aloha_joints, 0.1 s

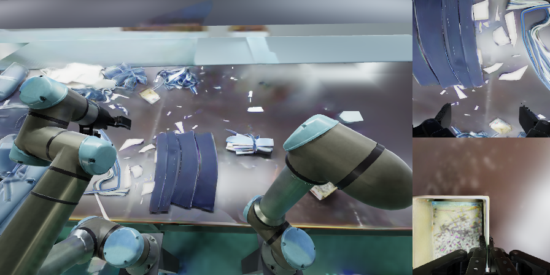R joints 39 -82 126 -134 -98 8, 346 -581 57, -12 -7 -99, 85 51 -14, 3. L joints 73 -127 112 -105 -83 -14, 372 360 435, 50 -2 -87, 1 100 -2, 88. Camera -93 1 915, 65 2 -76, 1 -100 -2
[1.273, -2.219, 1.961, -1.826, -1.451, -0.247, 1.00, 0.673, -1.423, 2.197, -2.332, -1.714, 0.145, 0.04]

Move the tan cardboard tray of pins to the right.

[1.273, -2.219, 1.961, -1.826, -1.451, -0.247, 1.00, 0.672, -1.448, 2.184, -2.297, -1.714, 0.144, 0.01]
